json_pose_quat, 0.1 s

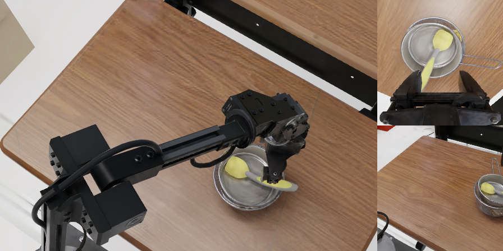R 310 -148 113, 2 -2 -100, 86 52 0, 52. Camera 9 -200 866, 34 22 -91, 54 -84 0
{"arm": {"position": [0.310, -0.148, 0.113], "rotation": [0.013, 0.492, 0.870, -0.007], "gripper": 0.052}}

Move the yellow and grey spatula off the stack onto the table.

{"arm": {"position": [0.302, -0.170, 0.110], "rotation": [0.005, 0.597, 0.802, -0.004]}}
